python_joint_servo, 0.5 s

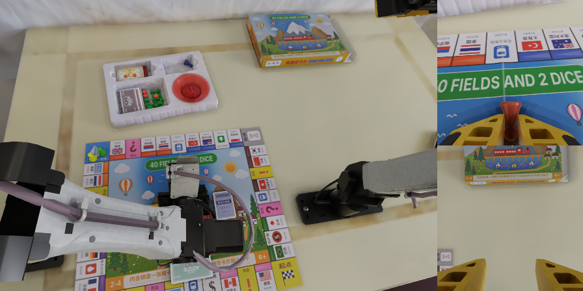R joints -13 78 97 -83 -5 -12, 279 -400 301, 46 -1 -89, -1 -100 1, 37. L joints -96 120 64 -36 -57 -91, 109 2 14, 84 -7 -53, -8 -100 -1, 9. Camera -78 6 558, 43 -16 -89, -16 -98 10
right.servo_j([-0.233, 1.356, 1.701, -1.451, -0.087, -0.205])
right.gripper.move(0.037)
left.servo_j([-1.667, 2.100, 1.120, -0.623, -1.003, -1.596])
left.gripper.move(0.009)

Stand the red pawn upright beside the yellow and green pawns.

left.servo_j([-1.669, 1.998, 1.120, -0.623, -1.006, -1.600])
left.gripper.move(0.003)
